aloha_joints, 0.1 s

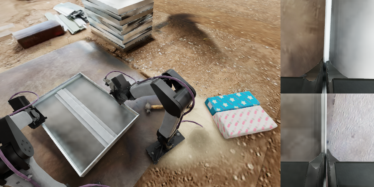R joints 13 90 44 -1 -1 -3, 364 -140 52, 66 19 -73, 29 -96 2, 2. L joints 6 116 73 -7 -8 -9, 482 298 33, 62 21 -75, 31 -95 0, 2. Camera -115 9 714, 53 -35 -78, -55 -84 0
[0.101, 2.017, 1.275, -0.123, -0.142, -0.163, 0.03, 0.233, 1.574, 0.772, -0.015, -0.024, -0.061, 0.02]

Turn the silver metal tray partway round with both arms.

[0.085, 2.128, 1.512, -0.158, 0.030, 0.035, 0.00, 0.424, 1.420, 0.640, -0.058, 0.270, 0.290, 0.00]
